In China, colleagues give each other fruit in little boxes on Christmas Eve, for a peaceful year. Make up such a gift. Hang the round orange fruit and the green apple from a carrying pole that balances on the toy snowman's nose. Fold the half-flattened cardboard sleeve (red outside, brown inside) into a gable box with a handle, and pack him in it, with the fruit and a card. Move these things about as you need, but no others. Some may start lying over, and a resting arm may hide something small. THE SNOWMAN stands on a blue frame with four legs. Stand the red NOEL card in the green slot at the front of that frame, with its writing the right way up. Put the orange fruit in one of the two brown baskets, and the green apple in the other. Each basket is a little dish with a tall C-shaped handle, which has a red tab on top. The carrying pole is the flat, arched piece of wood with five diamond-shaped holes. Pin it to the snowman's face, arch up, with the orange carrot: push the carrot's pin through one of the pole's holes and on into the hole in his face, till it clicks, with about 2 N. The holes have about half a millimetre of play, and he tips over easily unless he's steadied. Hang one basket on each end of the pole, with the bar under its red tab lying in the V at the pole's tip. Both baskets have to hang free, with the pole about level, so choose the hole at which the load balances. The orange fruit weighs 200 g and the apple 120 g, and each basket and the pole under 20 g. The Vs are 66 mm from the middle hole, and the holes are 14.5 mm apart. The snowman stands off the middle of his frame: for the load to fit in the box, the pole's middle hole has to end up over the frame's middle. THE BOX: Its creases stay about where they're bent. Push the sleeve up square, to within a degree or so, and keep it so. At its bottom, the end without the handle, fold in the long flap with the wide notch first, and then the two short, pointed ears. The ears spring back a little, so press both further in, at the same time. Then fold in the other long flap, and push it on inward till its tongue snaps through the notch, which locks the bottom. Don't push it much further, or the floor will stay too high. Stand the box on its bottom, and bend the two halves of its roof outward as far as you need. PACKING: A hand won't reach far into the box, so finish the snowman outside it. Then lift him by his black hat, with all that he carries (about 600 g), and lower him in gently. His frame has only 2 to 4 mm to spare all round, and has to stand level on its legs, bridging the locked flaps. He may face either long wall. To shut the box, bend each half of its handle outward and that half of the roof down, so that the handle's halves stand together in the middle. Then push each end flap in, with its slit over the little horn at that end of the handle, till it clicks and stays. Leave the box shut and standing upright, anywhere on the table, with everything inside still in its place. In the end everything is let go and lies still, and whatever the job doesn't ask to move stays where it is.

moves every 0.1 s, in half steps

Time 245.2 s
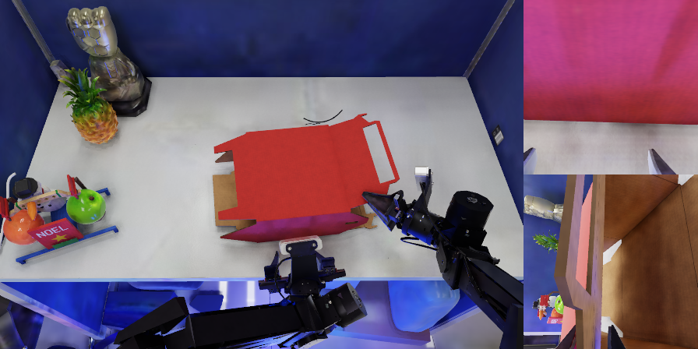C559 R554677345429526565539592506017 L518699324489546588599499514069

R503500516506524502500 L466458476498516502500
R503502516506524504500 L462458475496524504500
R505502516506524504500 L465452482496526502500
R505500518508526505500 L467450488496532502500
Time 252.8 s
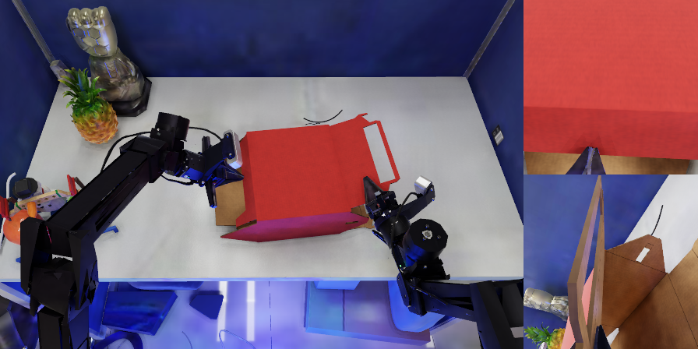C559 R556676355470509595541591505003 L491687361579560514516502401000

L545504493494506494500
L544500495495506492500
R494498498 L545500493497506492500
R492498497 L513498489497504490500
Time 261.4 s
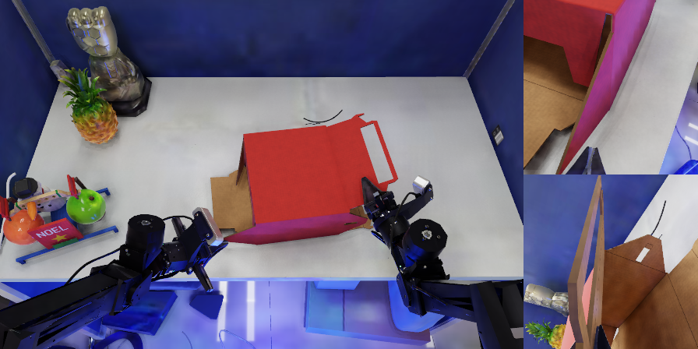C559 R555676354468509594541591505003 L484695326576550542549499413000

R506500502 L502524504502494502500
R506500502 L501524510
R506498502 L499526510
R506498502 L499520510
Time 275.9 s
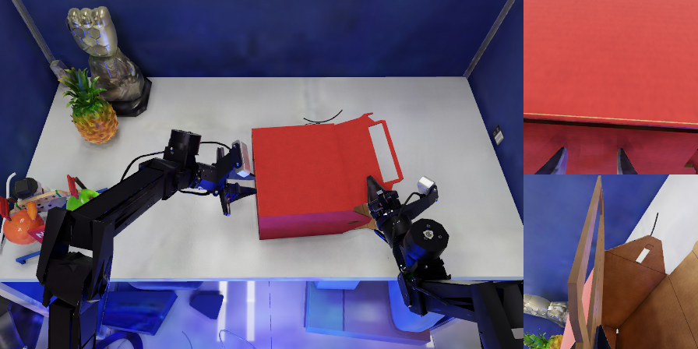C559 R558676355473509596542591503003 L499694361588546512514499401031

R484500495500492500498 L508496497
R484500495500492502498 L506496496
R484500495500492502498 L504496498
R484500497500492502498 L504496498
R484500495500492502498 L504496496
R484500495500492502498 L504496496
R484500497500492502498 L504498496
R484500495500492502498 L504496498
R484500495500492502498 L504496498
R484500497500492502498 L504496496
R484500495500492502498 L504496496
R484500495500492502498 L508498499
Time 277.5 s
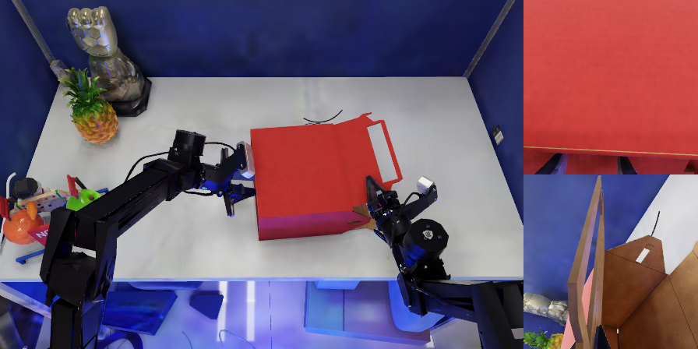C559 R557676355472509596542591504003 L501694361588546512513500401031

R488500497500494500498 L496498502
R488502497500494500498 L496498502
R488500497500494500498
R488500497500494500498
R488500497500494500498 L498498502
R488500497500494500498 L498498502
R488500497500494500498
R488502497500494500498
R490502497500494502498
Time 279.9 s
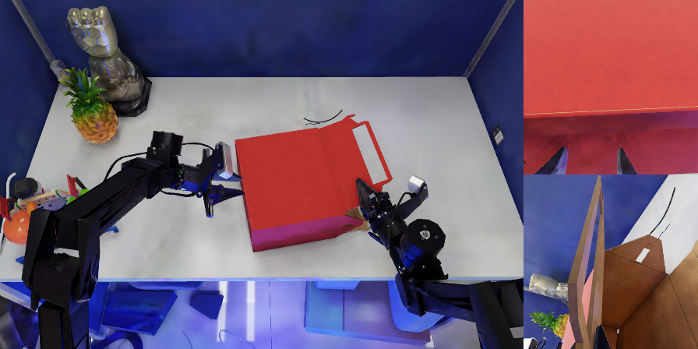C559 R551676353463509592541591508003 L490693360589545511512500401031

R532500508500516500498 L458500493
R535500510500518500498 L472500494
R533500510500518500498 L476500494
R533500510500518500498 L474500496
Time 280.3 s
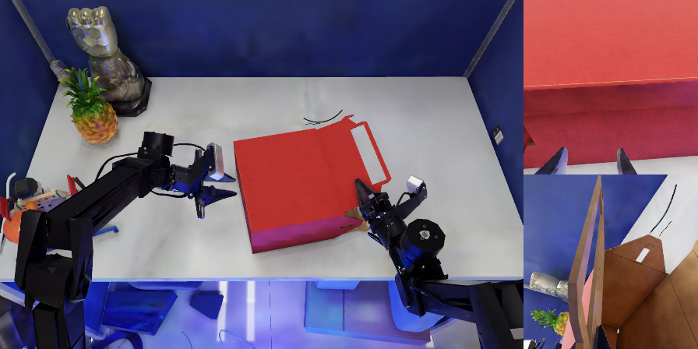C559 R551676353462509592541591508003 L486693359589545511512500401031

R535500510500518500498 L474500496
R535500510500518500498 L472500496
R535500510500518500498 L474498494
R535500510500518500498 L474500494
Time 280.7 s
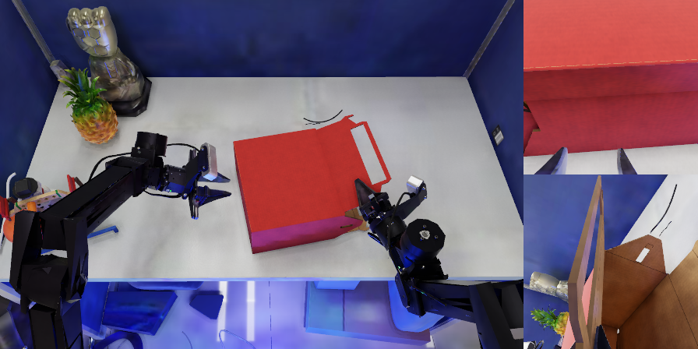C559 R551676353462509592541591508003 L484693359589545511512500401031

R533500510500518500498 L478500497
R529500510500516500498 L484500497
R524500508500512500498 L488500497
R520500507500510500498 L490500497
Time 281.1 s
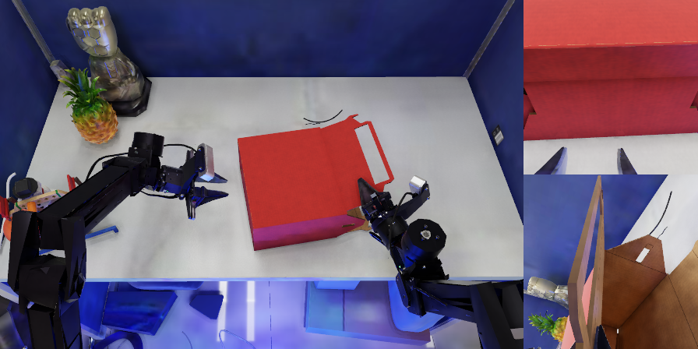C559 R553676353465509593541591507003 L482693358589545511512500401031

R518500507500510500498 L490500497
R518500505500510500498 L490500497
R518500505500510500498 L490500499
R518500507500510500498 L490500499
R518500505500510500498 L490500499
R518500505500510500498 L490500499
R518500507500510500498 L490500499
R518500507500510500498 L492500497
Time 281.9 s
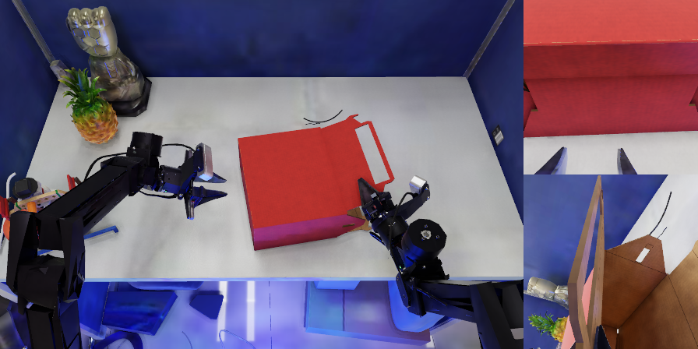C559 R553676353465509593541591507003 L481693358589545511512500401031

R518500505500510500498 L496500498
R518500505500510500498
R518500507500510500498
R518500507500510500498
R518500505500510500498
R518500505500510500498
R518500505500510500498
R518500505500510500498
R518500507500510500498
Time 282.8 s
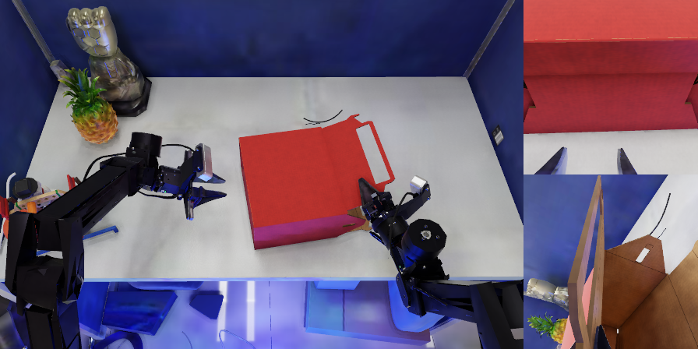C559 R553676354466509594541591506003 L481693358589545511513499401031

R516500505500508500498
R510500503
R506500502
R506500502
R506500502
R506500502
R506500502
R506500502
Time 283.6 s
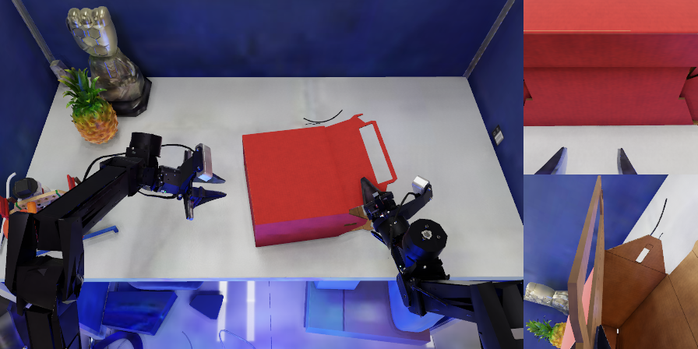C559 R554676354468509594541591506003 L481693358588545511513499401031

R506500502
hold
hold
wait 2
L480478497498488500500
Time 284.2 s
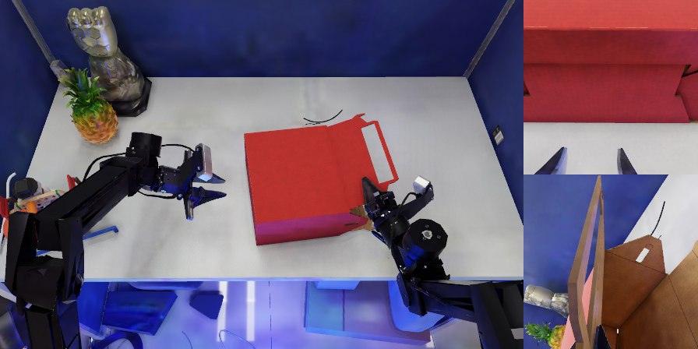C559 R555676354469509595541591505003 L480693358588546512514499401031

L460456491498478502500
L456442497500474500500
L452448497498470500500
L446458492496466500500
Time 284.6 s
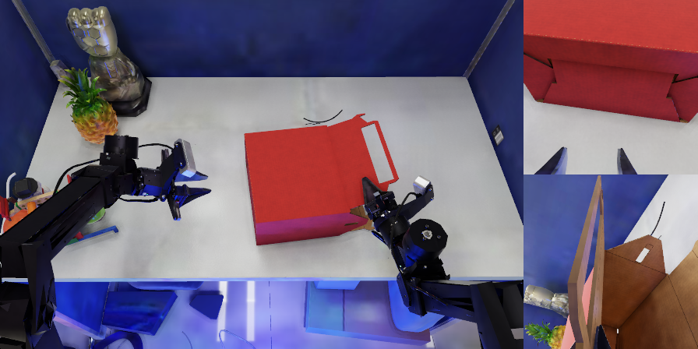C559 R555676354469509595541591505003 L473684356585547524527499404031

L454468497496472500500
L452468499498470500500
L444468492496466502500
L456472497498472502500
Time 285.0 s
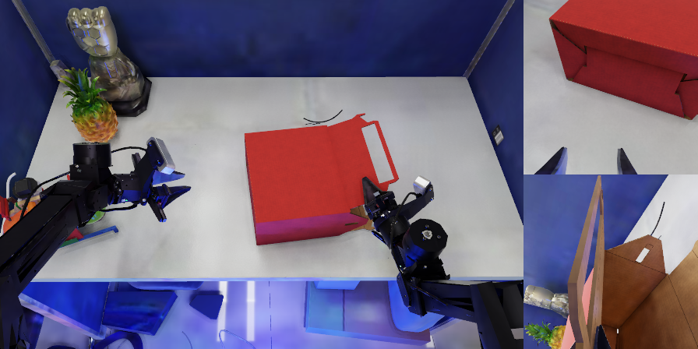C559 R555676354469509595541591505003 L461676353577548541548498412031

R483486515503490488498 L454472497498470500500
R468474530505480478498 L444474492496466500500
R468478522505482480498 L454476499498472500500
R467480520506480476498 L452476499498472500500
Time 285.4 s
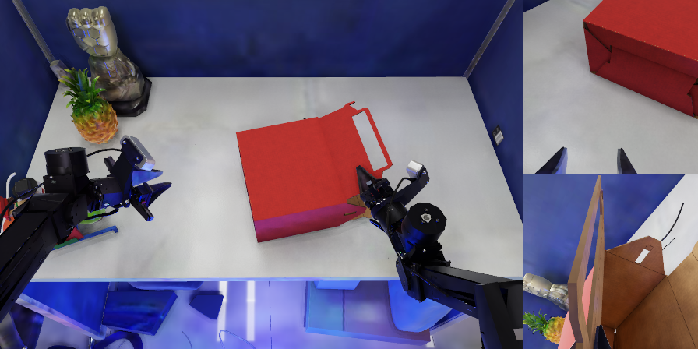C559 R552673359463510592549586511003 L452671351568549554563497423031

R460474527506476472498 L442478492496466500500
R467478520505478478498 L454480497498472500500
R465482518508478476498 L452482495496472500506
R454478521508474472498 L440482492494466502506
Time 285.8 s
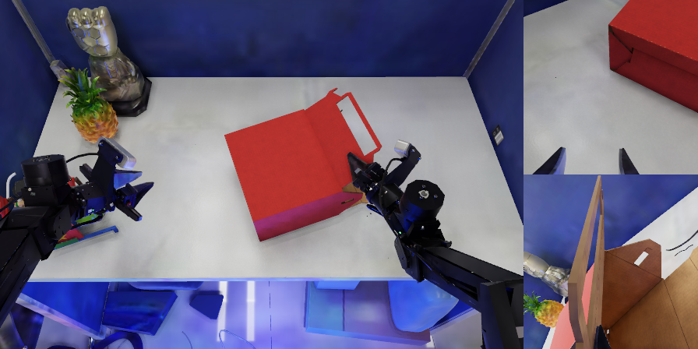C559 R547668364455512588558579519003 L445668349559551563575496434032

R463482514507480478498 L454484495496472502500
R461484511509480479498 L452486495496470500500
R451482515512474473498 L441486490496464500500
R457484509509478481498 L452486495498472500500
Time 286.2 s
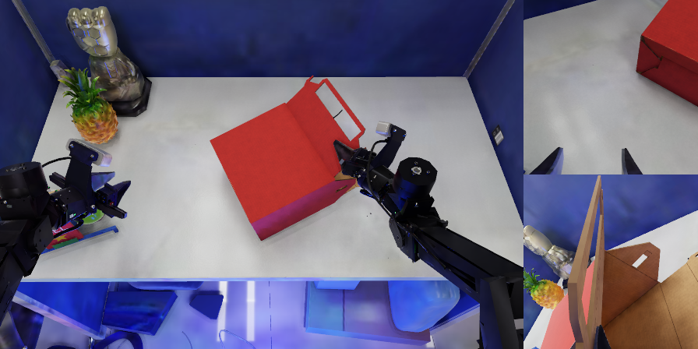C559 R539663369444514582566568533003 L433663347542552574588497452036

R457482509509478479498 L452488495496472500505
R449480515512474473498 L439490490494464500505
R437474510518470471498 L423482487496456502505
R436476502522470471498 L421484487496456500500
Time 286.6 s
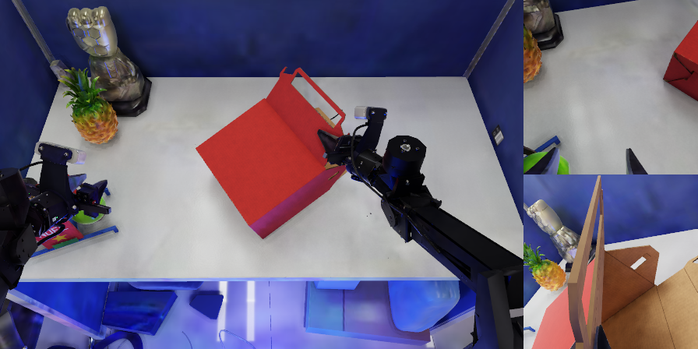C559 R530659372436517575569554548003 L421659344524554580596497473041

R436478500522470471498 L423488487494456500500
R434476498524470472498 L423490485494456500500
R436478494524470472498 L421490485496454502500
R438478492526472472498 L421486487498454502500
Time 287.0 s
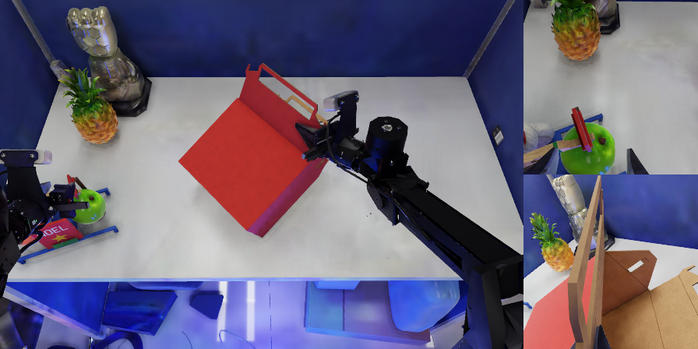C559 R520655373428519566568537564003 L409658341504557582600497497042

R441480486528472474498 L421492487498454502500
R441480482530472476498 L421496487498456500500
R441480478530472476498 L421508487498456502500
R441480478530474478498 L423520487500456502500
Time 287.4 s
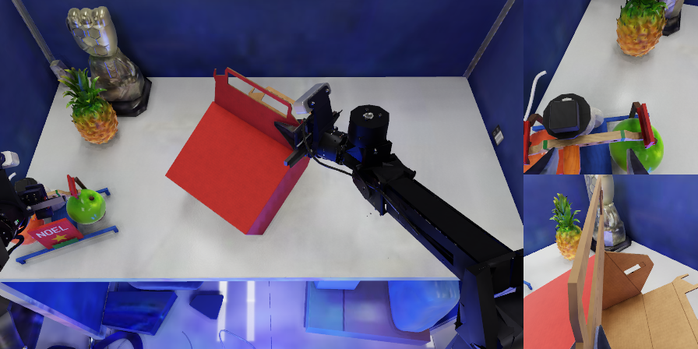C559 R508650371420520557559511580003 L393659336478559577596499528042

R461486483521482485498 L446518494500470502500
R465488478523482486498 L474506502502486500500
R458488469527478484498 L489496507504494500500
R450486463533476482498 L494496506
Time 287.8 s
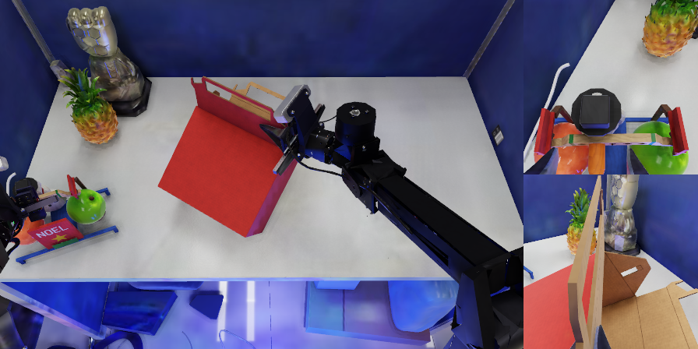C559 R501648368417520551551493586003 L389660335471560575593500536042

R449484460535474480498 L494498506
R455486457537476482498 L496498506
R459488453539478485498 L496498506
R463490449539478485498 L496498506
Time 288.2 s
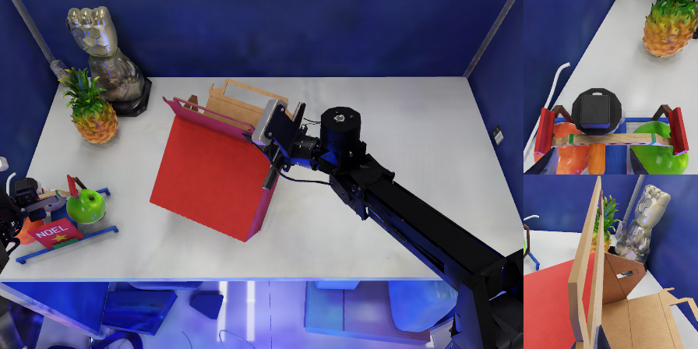C559 R493647361413519545538468587003 L389661335471560575593500536042

R463490449539480485498 L496498506
R469494448541482485498 L496496506
R474498446541484487498 L496498506
R476500446541486487498 L498500504
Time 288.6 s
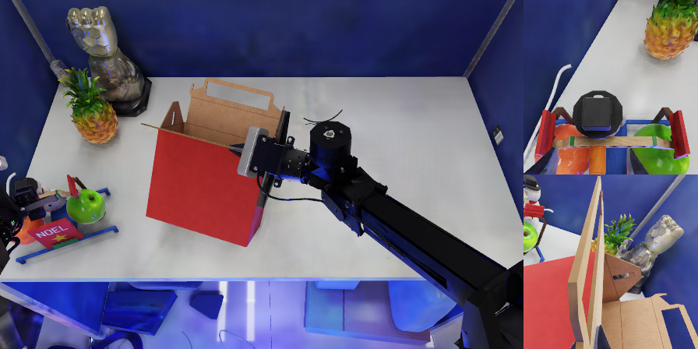C559 R488646352410517541525444579003 L389660336470559575593500537042

R476502446541486489498 L498498504
R478506444543488489498 L498498502
R484508445543492489498
R484510445543492489498
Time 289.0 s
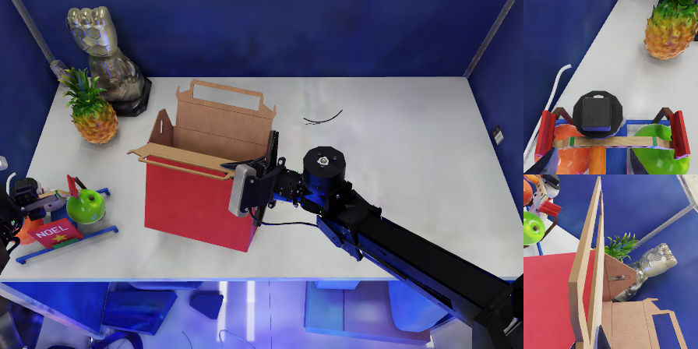C559 R484647343409513540516423562003 L389660336470559575593500537042

R484512447543494489498
R486514447543496489498 L498498502
R488516447543496489498
R488518447543498489498
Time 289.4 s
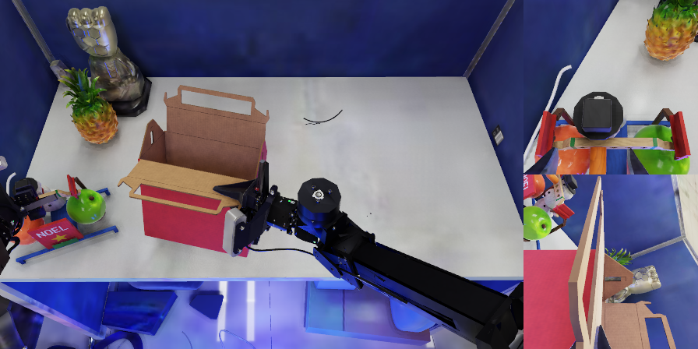C559 R481650333409508540509409540003 L389660336470559575593500537042

R489518449543500491498
R488520443537500492498
R488520437530502494498
R491510457520502497498
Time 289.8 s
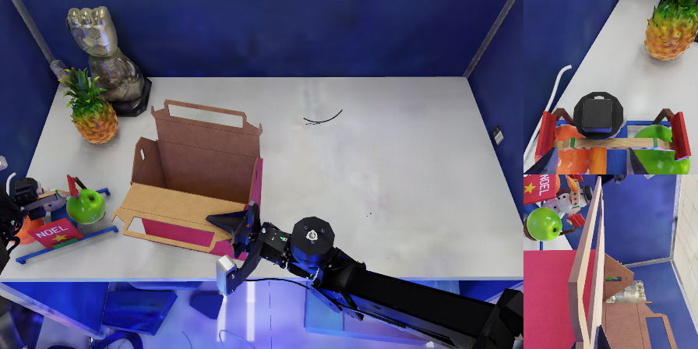C559 R478655321409505541504402521003 L389660336470559575593500537042

R491512457518500497498
R491516451520500497498
R491514453518498499498
R492512463516498501498
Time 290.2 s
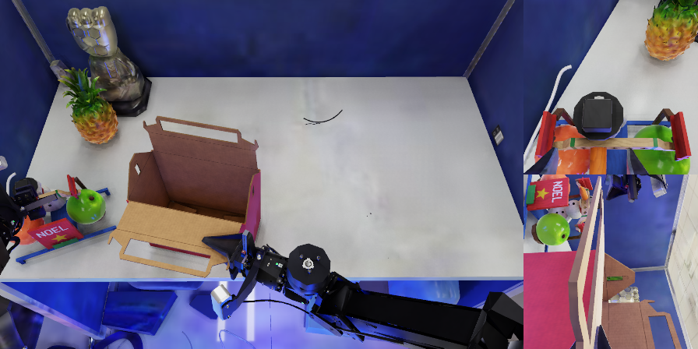C559 R477659314409503542501401511003 L389660336470559575593500537042

R492514467514500501498
R492512469512498499498
R494510474510498499498
R494508478510498501498
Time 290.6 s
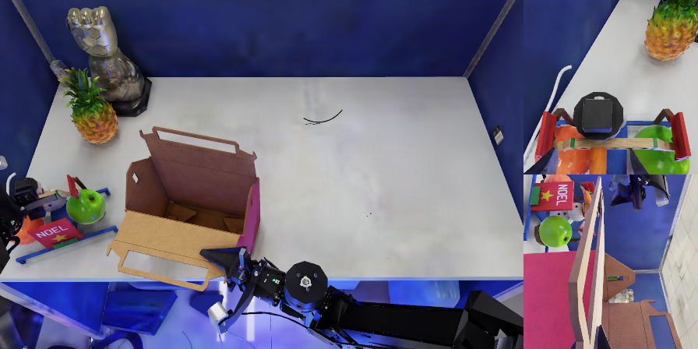C559 R476662310410501543501400505003 L389660336470559575593500537042

R495508482508498501498
R497504488
R499502492
R498496494488496503498
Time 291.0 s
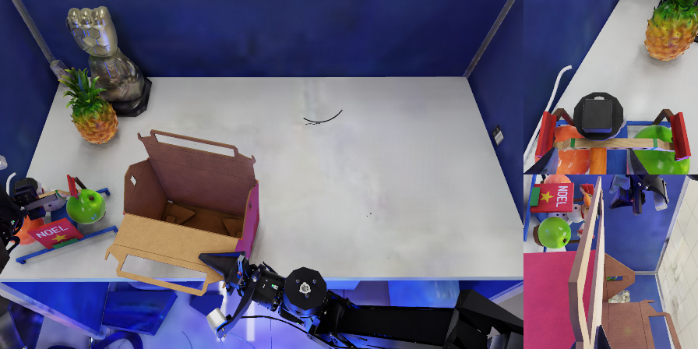C559 R476662308410500543501400502003 L389660336470559575593500537042

R498490494476496506498
R498490494472496506498
R498490494470496506498
R498488496463496508498
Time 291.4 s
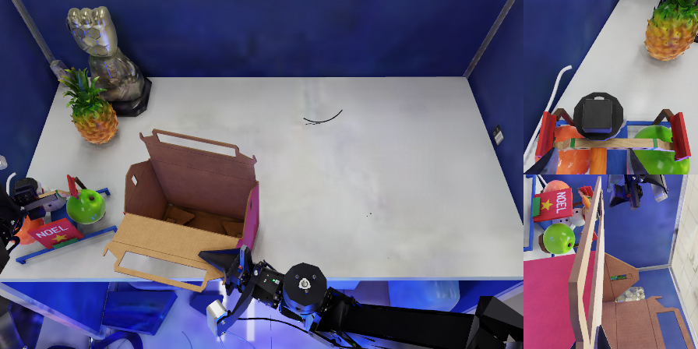C559 R476660309410504543505402520003 L389660336470559575593500537042

R498490496472496506498
R498496494484496503498
R498500494494496502498
R498502494
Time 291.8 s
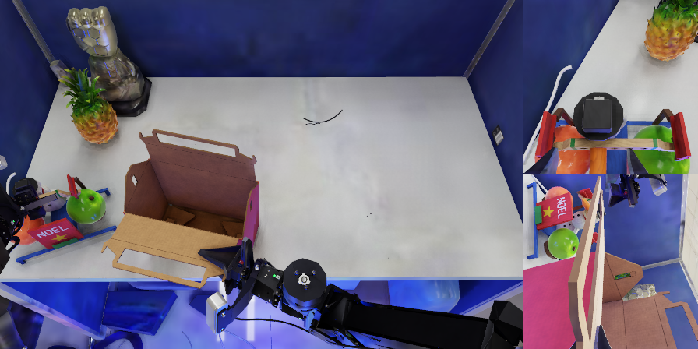C559 R476659309410506542507404528003 L389660336470559575593500537042

R496500494
R496500494
R498500494
R497500492
R497500492
R498500494
R498500494
R496500494
R496500494
R498500494
R498500494498496500528 L493512518
R496500494498496500528 L488522533
R525502486498496500519 L486526535500500500494
R552502479 L486518533502500500494
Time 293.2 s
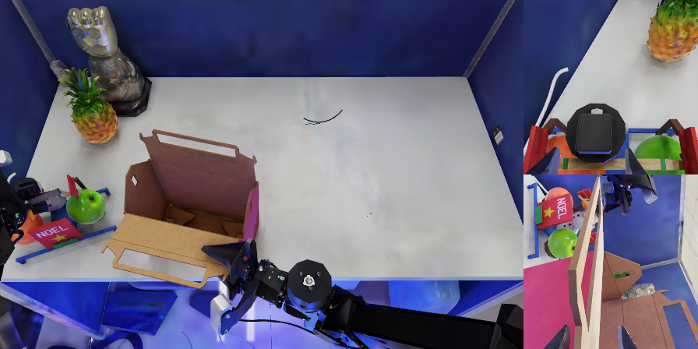C559 R479659308409505542508404528029 L386665341470560574593500537039

R566502476 L488514527502500500495
R566506476 L493512522
R561504482492496497500 L495512518
R555500488486498495500 L495512518
